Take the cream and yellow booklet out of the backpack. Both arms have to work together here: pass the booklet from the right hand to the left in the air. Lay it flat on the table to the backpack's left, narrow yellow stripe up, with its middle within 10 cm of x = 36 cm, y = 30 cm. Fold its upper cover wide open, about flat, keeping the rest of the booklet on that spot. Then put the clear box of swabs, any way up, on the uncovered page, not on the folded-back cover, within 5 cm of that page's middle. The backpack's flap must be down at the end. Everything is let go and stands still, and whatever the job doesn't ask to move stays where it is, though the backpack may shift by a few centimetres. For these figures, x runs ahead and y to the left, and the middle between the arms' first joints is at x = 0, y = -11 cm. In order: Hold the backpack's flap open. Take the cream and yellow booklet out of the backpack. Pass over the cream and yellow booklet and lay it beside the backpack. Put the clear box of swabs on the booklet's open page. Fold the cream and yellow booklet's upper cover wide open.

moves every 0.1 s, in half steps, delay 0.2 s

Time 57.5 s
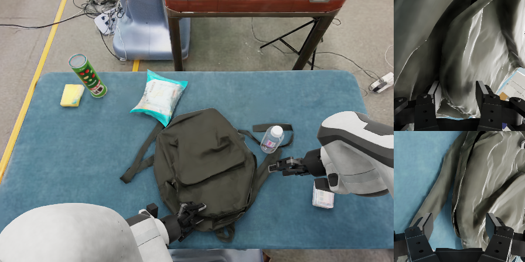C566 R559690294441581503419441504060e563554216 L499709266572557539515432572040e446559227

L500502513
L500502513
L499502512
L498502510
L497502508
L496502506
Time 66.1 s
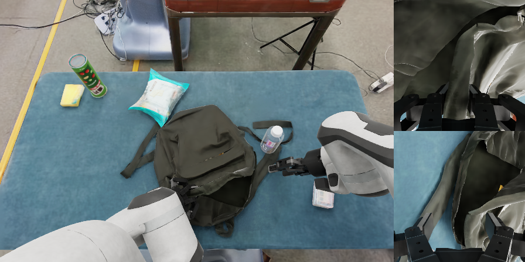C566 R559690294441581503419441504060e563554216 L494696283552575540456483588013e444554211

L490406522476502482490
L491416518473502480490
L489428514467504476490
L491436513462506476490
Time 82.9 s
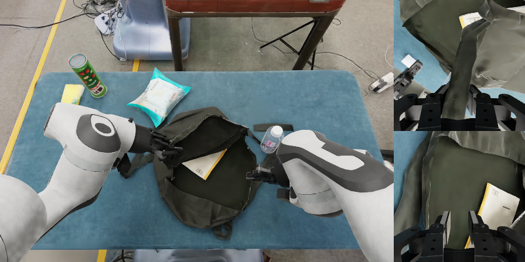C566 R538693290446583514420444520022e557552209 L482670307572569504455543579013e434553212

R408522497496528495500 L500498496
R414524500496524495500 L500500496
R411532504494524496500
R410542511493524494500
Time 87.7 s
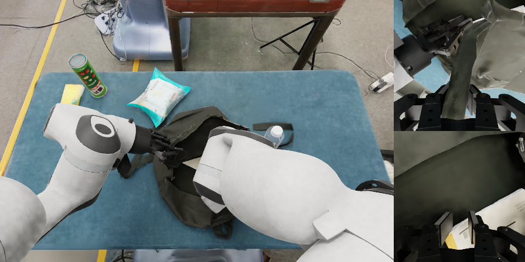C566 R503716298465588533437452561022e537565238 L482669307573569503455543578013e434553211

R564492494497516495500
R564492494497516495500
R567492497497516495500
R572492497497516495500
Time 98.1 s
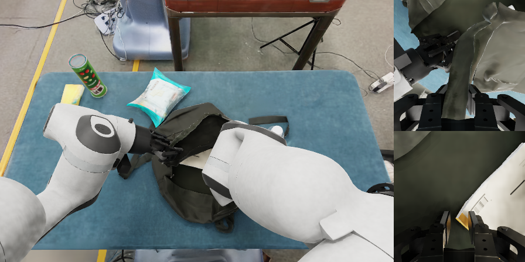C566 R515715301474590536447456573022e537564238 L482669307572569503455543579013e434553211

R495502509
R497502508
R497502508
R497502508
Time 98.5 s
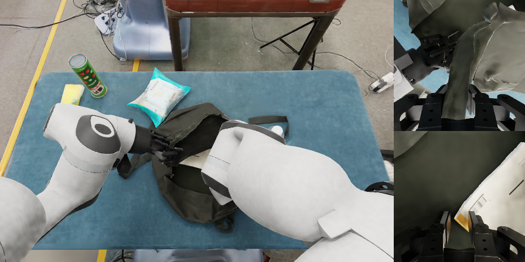C566 R514715302474590536447456573022e537565238 L482669307572569503455543579013e434553211

R498502505
hold
hold
hold
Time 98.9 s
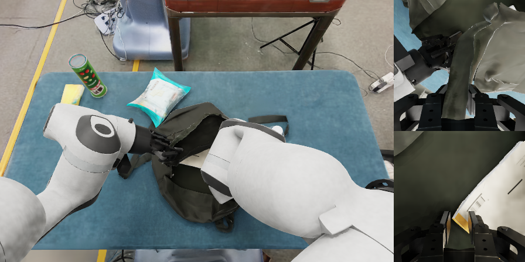C566 R514715303474590536448456573022e537565239 L482669307572569503455543579013e434553211

hold
R499502503
R500502504
R498502505
R498502505
R496502506
R496502506
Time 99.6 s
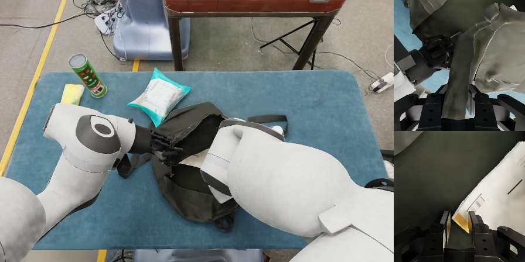C566 R514715303474590536447456572022e537565239 L482669307572569503455543579013e434553211

R498502505
hold
hold
hold
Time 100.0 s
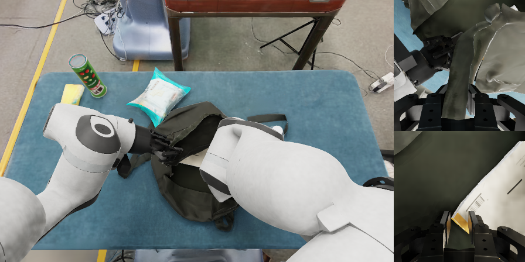C566 R513715304474590536447456572022e537565239 L482669307572569504455543579013e434553211

hold
R499500503501500502500
R498500505504500503500
R498498505507500506500
R496496506511500508500
R497496508514500511500
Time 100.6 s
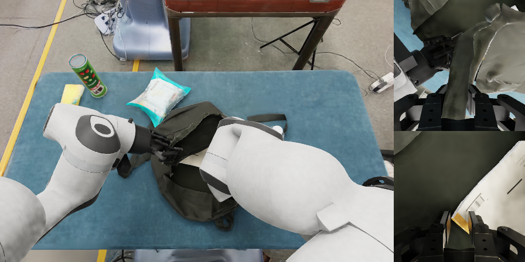C566 R513715304474590536447456572022e537565240 L482669307572569504455543579013e434553211

R496496506514500511500
R498496501516498510500
R500496496516498510500
R500496496517498512500
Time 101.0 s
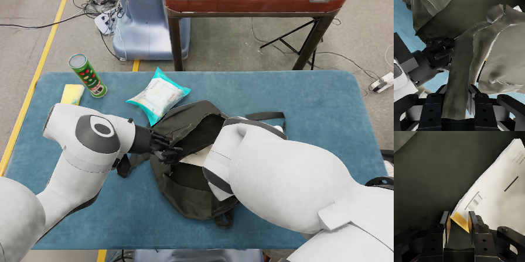C566 R513715306471587539449451571022e537565239 L482669307572569504455543578013e434553211

R501496493517500512500
R501496493516500510500
R499496494516500510500
R499496494518500509500e492492482
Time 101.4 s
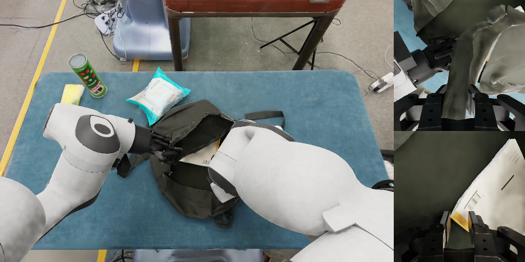C566 R512715307467584544451445568022e538565239 L482669307572569504455543578013e434553211

R499496494518500509500e490492483
R499496494518500509500
R498496492518500509500
R498496492518500509500
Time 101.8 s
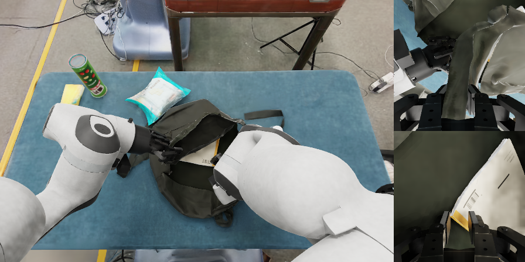C566 R512714308464580548454439565022e537564238 L482669307572569504455543578013e434553211

R498496492518500509500
R498496492515500508500
R498496492515500508500
R498496492517502508500
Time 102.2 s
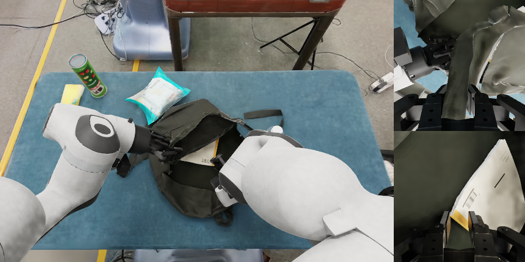C566 R512714308460575553456434561022e537564238 L482669307572569504455543578013e434553211

R499496494518502509500
R499498494517502508500
R499498494515502508500
R499498494514502507500
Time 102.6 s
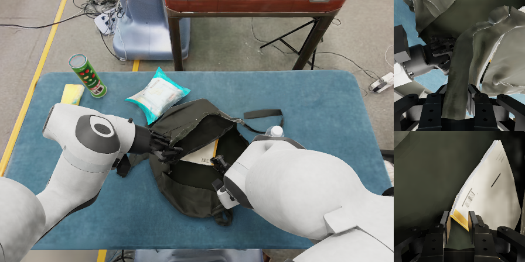C566 R512714309457570557459429557022e538564238 L482669307572569504455543578013e434553211

R499498494513502505500e487500495
R499498494512502503500e487500495
R499498494510502502500
R499498494509502500500
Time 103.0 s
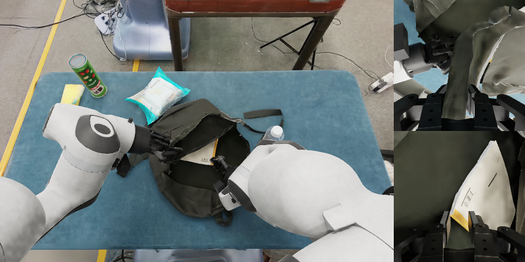C566 R512714309454566559462425554022e538564238 L482669307572569504455543578013e434553211

R499498494509502500500
R499498494506502499500
R499498494506502499500
R500498491
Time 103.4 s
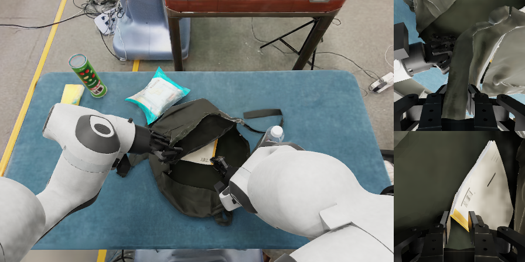C566 R511714309454565561463424553022e537565238 L482669307572569504455543578013e434553211

R500498491
R500498491
R500498491
R501498493
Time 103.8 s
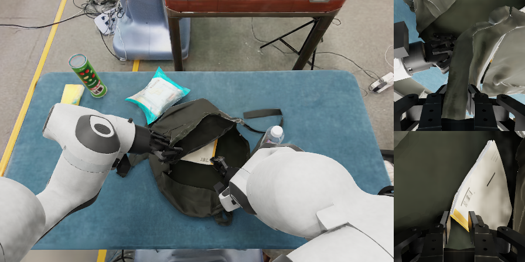C566 R511714309454564562463423552022e537565238 L482669307572569504455543578013e434553211

R501498493
R501498493
R501498493
R501498493
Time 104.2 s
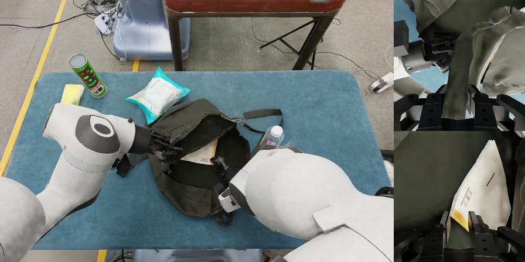C566 R511714309454563563463422551022e536565238 L482669307572569504455543578013e434553211

R499498494
R500496496
R499496498
R499496498
R499496498
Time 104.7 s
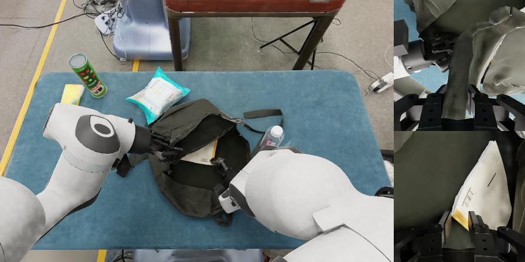C566 R511714308454563563463423551022e536565238 L482669307572569503455543579013e434553211

R500492496496500497500
R502490495493500494500
R505488491489500492500
R503484492487500491500
R502482495487500491500 L502500499
R502480499486500493500 L503500496
R499482498489500496500 L506500489
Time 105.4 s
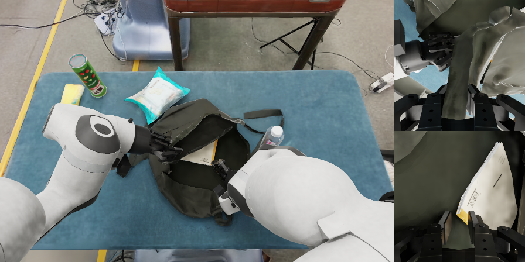C566 R513714306457568560459427554022e536564236 L482669307573569503456543579013e434553211

R497482499490500498500 L507500481
R496482497494500501500 L510500475
R497482495 L511498471
R498482490496500502500 L510494469
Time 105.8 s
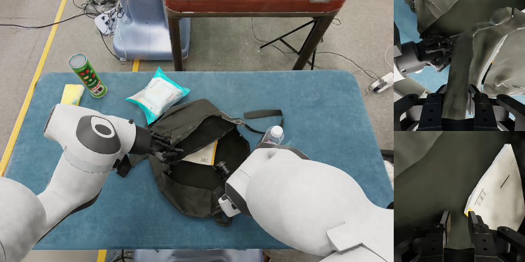C566 R514714303461573556456431558022e537562234 L483670306572569503456543579013e434553211

R499482485 L509490467
R502482481496500500500 L509488467504496500490
R503482479 L508484465504494500490
R505482478 L511484466506494499490
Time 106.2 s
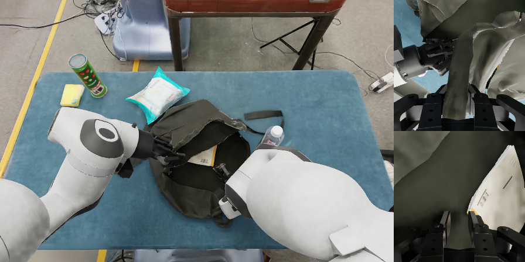C566 R515714301461574555456433559022e538562233 L484671303572569500457544579013e434553211

R504482480496500502500 L511484466506494499490
R506482480 L512484468506492499490
R505482482497500499500 L512484468506492499490
R505482482e509486472 L512484468505492497490
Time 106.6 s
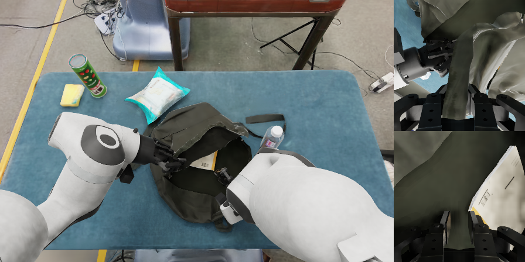C566 R516714297461575553455434560022e539561232 L485671299572569499458544579013e434552208

R505482482497500499500 L512484470505492497490
R503482488496500497500 L510484475505492497490
R501482493495502498500 L510484480506492499490
R500482500493504499500 L507484490506490499490
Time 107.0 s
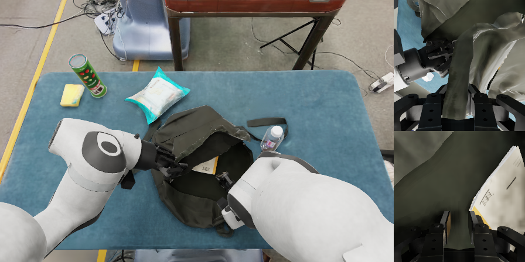C566 R517714293462577552454436561022e539560230 L486671295572569499458545579013e434552205

R501482506493504499500 L504484500505490497490
R498482510492504497500 L503484505505490497490
R495482513492502497500 L501484511505490497490
R492484517489502496500 L498486514505490497490
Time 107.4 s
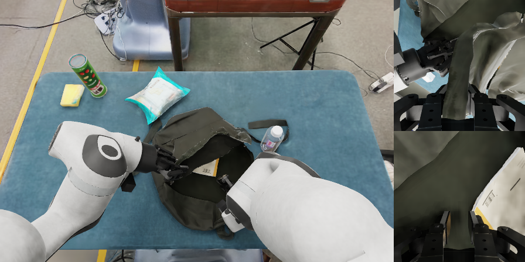C566 R517714290464579549452439563022e539559229 L486671294572570499458544579013e434552203

R491484519489502496500 L497486517505490497490
R489484523489502496500 L497486521505492497490
R488486526491500495500 L494486525505492497490
R489486527491500495500 L493486528505492497490
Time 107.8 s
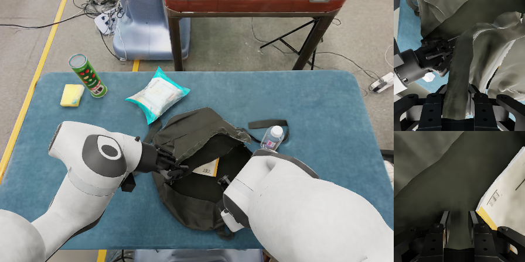C566 R518714289467583546451444566022e539559228 L486671294572569500458544579013e434552203

R489488527491500495500 L494488529504492498490
R489490527491502495500 L494490529504492498490
R489492529490502493500 L494492529504494498490
R491494528490502493500 L496494529502494499490
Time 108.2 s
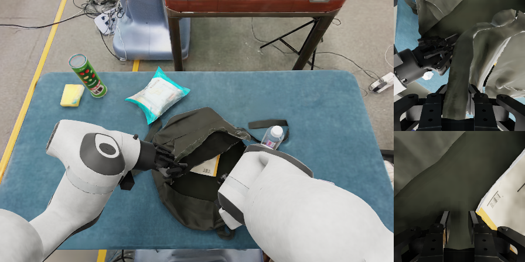C566 R518713289469585542449448569022e538559228 L485670296572569501457544579013e434552204

R492496530490502493500e477510508 L497496530
R492498530490502493500e476512511 L497498530
R495500531489502492500 L497500530
R495502531490502489500 L497502526
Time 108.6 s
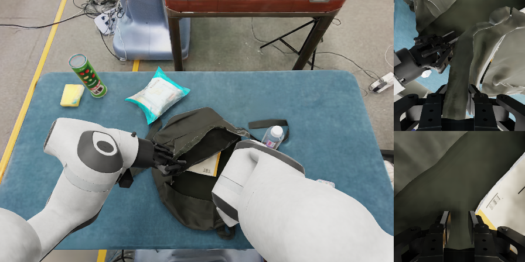C566 R517712289471588538448452571022e538559227 L485669297572569502456543579013e434552204

R496502533490502489500 L498502523
R493504532494502492500 L498502519
R493504532496502495500 L499502516
R497502532 L498502514
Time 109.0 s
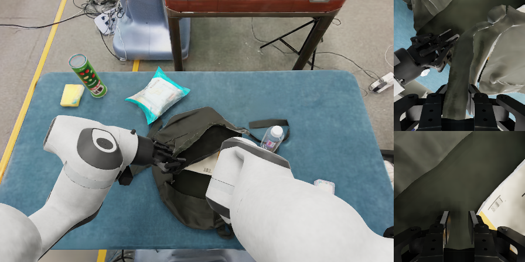C566 R517712289474591533446458573022e536560227 L484669299572569503456543579013e434552205

R502502532 L498502514
R503500534 L500502513
R501500530 L501502511
R501502522 L503502505
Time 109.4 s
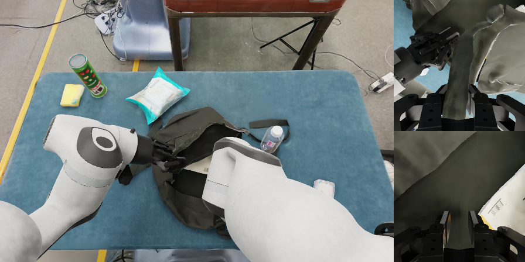C566 R516712290475591532445459573022e535560228 L484669300572569503456543579013e434552205

R501502511
hold
hold
R498498496
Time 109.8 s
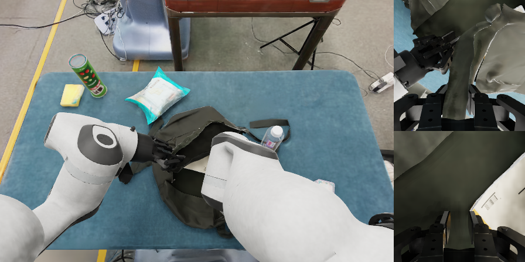C566 R516713293476592533446460574022e535561230 L484670301572569503455543579013e434552207

R498496496
R499496498
R499496498
R499496498
R499496498
R499496498
R499496498
R499496498
R499496498
R496498502 L498502501
R496500506 L498508501
R493502510 L498512501
R491504513503500501500 L498516501
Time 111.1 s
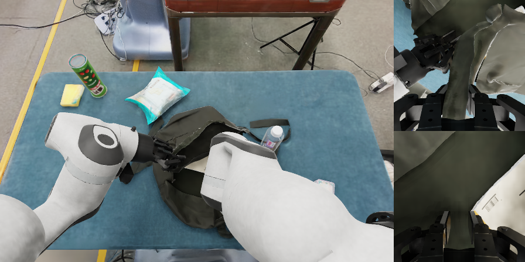C566 R516713293476592532446460574022e534561230 L484670301572569503455543578013e434552207

R489506519 L496520502
R487508519 L497522504
R488512521504500503500 L494522507
R488516521 L493520512
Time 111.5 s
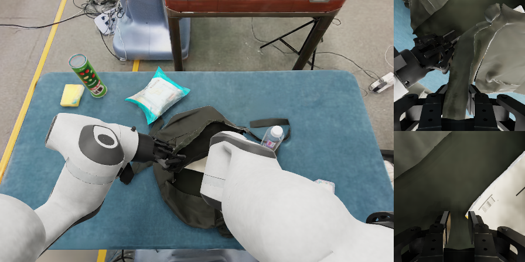C566 R516712294476591533446459574022e534561230 L484670301572569504455543578013e434552207

R491518518 L493518512
R493518514 L494516511
R494518511 L494514511
R496518511 L495514509
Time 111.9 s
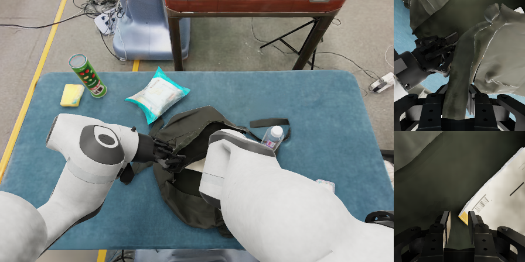C566 R515712296475591534446458573022e534562230 L484671302572569504454544577013e434552208

R495516509 L495514509
R495516509 L495514509
R497516508 L495512509
R499512507 L497510508
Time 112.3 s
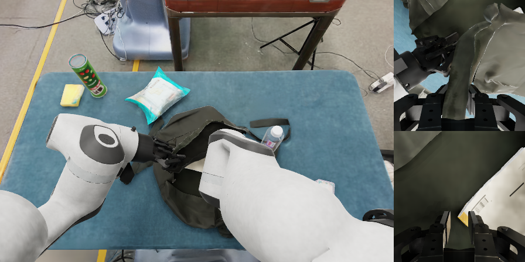C566 R514712296475591533446458573022e534562231 L484671302572569504454544577013e434552209

R500508504 L498504505
hold
hold
R499494498 L501496497
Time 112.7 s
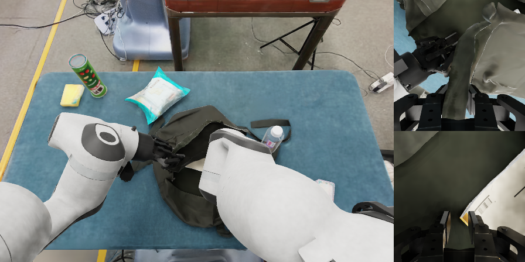C566 R514715297475591534447458574022e532563233 L484673303572569503455543578013e434553211

R499494498 L501496497
R499494498 L501496497
R499494498 L501496497
R499494498 L501496497
R501494497 L501496497
R501494497 L501496497
R501494497 L501496497
R498496501 L501496497
R497496504 L501496497
R498498505 L501496497
R497498508 L501496497
R495500509 L501496497
R496502511 L501496497
R496504511 L499496498
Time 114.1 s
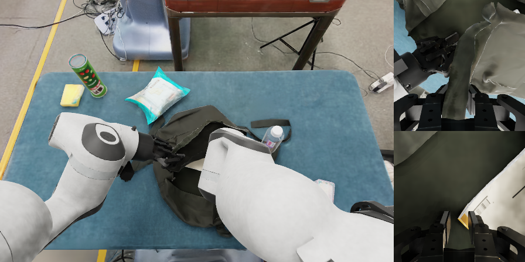C566 R514714298475591534446458573022e532564233 L484673303572569504455543578013e435553211

R496506511 L499496498
R497506512 L499496498
R497508512 L499496498
R498510510 L499496498
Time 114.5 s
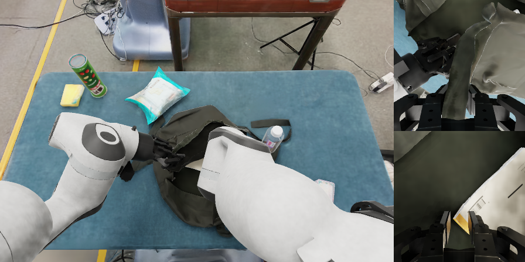C566 R513714299474590535447457573022e532564233 L484673303572569504455543578013e435553211

R501512506
R502512504
R502514504
R502514504 L498500496
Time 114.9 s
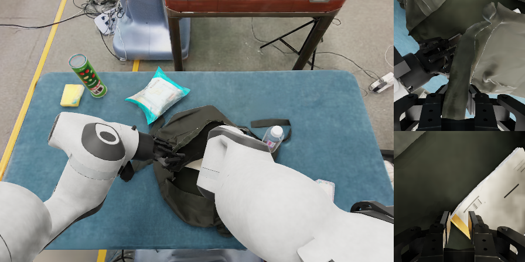C566 R512713300474590535447456572022e532564233 L484672303572569504455543578013e434553211

R502514504 L498502496
R502512504 L498502496
R504510503 L498502496
R504508503 L498502496
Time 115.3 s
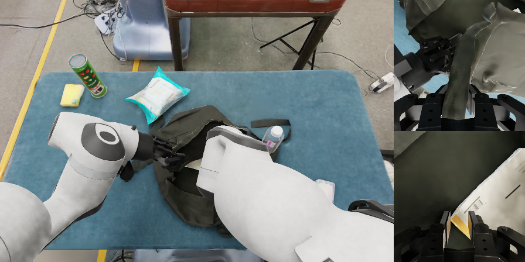C566 R512714300474590535446457572022e531564233 L484672303572569504455543578013e434553211

R503504501 L498502496
L498502496
hold
hold
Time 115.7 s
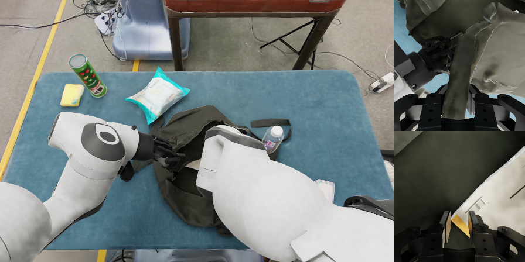C566 R512715300475591534446458573022e531565234 L484672303572569504455543578013e434553210

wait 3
R505500497
R506500493
R507500490
R507500488
R508502485
R508502485499500498500
R508506485
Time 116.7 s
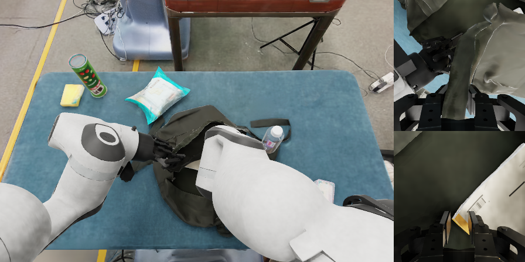C566 R512715300475591534446458573022e531565234 L484672303572569504455543578013e434553210

R508508485496500497500
R508508485
R508508485
R508508485
R508508485
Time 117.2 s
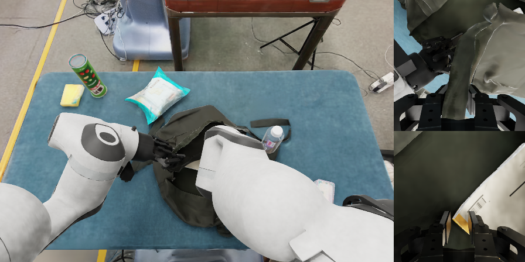C566 R512715300475591534446458573022e531565234 L484672303572569504455543578013e434553210

R507506486
R507506486
R505506487
R504504489
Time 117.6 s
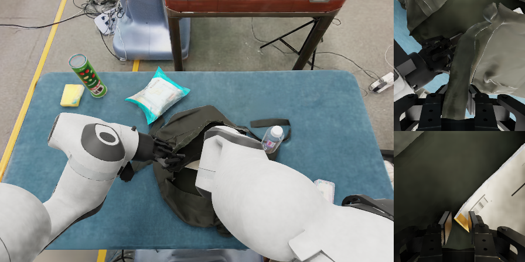C566 R513715300476591533446459573022e531565234 L484672303572569504455543578013e434553210

R504504489
R504504489
R504504489
R504504489
R504504489
R504504489
R504504489
R504504489
R504504489
R503504492
R502504495
R503504496
R501504497
R500504500
R499504503
R498504505
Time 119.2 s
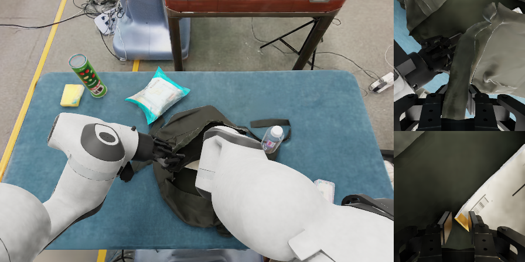C566 R513715300476591533446459574022e531565235 L484672303572569504455543578013e434553210

R499502507
R497502508
R496502511
R496502511
